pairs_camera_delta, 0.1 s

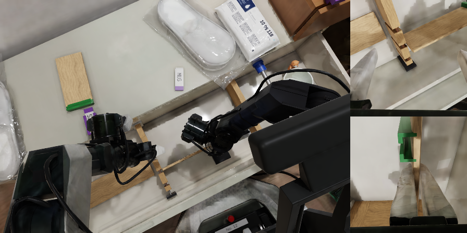R 112 90 860, -2 18 98, 43 89 -15, 8. L -82 104 763, 40 8 91, 90 -24 -37, 98. Camera 762, 0 -19 -98

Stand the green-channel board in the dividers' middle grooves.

R: position x=+1 y=+3 z=+9 rotation rx=-0.3 ry=+0.1 rz=-0.3 grip=-8 | L: position x=+0 y=+0 z=+0 grip=+1
